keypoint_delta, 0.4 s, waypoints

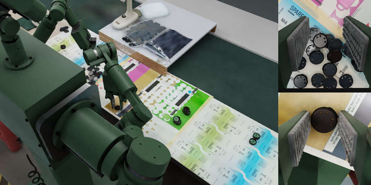R -101 1006 830, 1 100 0, 97 -1 -25, 31. L -206 912 1045, 34 94 0, 0 0 -100, 37. Camera 1022, 0 74 67, 100 0 0

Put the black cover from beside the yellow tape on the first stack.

R501501499505499500491500503 L500500500500500496500500505
